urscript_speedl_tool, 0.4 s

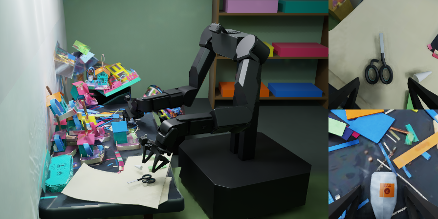R -202 792 1997, -41 76 49, 76 -1 65, 67. L -61 733 1343, -48 85 -22, -52 -8 85, 76. Camera 810, 0 34 94, 100 0 0

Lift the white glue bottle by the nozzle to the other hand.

speedl(in_tool([-0.001, 0.001, -0.002, 0.00, 0.00, 0.01]), a=5) # right
rq_move(90) # right
speedl(in_tool([-0.002, -0.002, 0.001, 0.00, 0.00, 0.00]), a=5) # left
rq_move(58) # left
